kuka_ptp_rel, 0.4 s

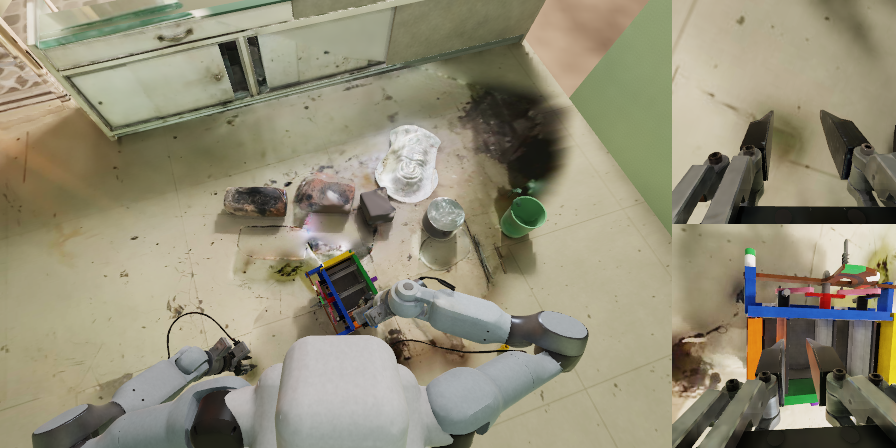R joints -11 30 -56 126 -10 -28 -52, 282 -84 273, 9 34 -93, 82 51 26, 19. L joints 100 -19 -5 -102 -34 16 21, 132 291 89, 7 -43 -90, -73 -63 24, 37. Camera 46 15 1509, 41 -2 -91, 0 -100 2

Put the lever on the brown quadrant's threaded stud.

R: GRIP(19.5)
L: PTP_REL {A1 13.17, A2 7.30, A3 -12.52, A4 10.69, A5 2.69, A6 6.94, A7 2.09}
L: GRIP(38.3)
